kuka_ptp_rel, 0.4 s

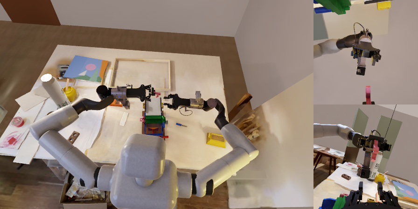R joints 81 55 -89 -83 89 -27 67, 430 -74 292, -9 98 18, 96 4 29, 29. L joints -119 55 117 -100 77 10 44, 417 1 373, 6 -100 3, 99 7 11, 10. Camera -195 -36 1152, 57 1 -82, 6 -100 3

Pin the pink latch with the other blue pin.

R: PTP_REL {A1 4.97, A2 2.83, A3 -1.30, A4 -1.88, A5 -13.51, A6 -1.68, A7 -3.60}
R: GRIP(29.9)
L: GRIP(0.0)
